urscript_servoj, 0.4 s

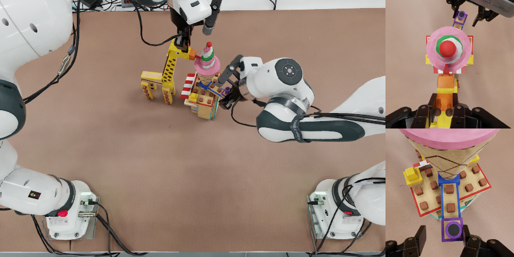R joints 37 -7 14 -146 -1 165 1, 346 -94 216, 28 31 -91, 79 -61 4, 57. L joints -17 20 -39 -78 14 94 50, 436 53 399, 0 0 -100, -96 27 0, 26. Camera -89 23 1038, 35 1 -94, 0 -100 -1
servoj([0.6438, -0.1217, 0.2467, -2.5483, -0.0226, 2.8844, 0.0109]) # right
rq_move(94) # right
servoj([-0.3036, 0.3455, -0.6858, -1.3681, 0.2369, 1.6342, 0.8733]) # left
rq_move(182) # left

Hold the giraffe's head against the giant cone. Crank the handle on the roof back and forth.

servoj([0.4997, -0.0821, 0.4466, -2.4899, -0.4433, 2.8125, 0.6904]) # right
rq_move(96) # right
servoj([-0.3036, 0.3449, -0.6858, -1.3694, 0.2369, 1.6359, 0.8733]) # left
rq_move(255) # left
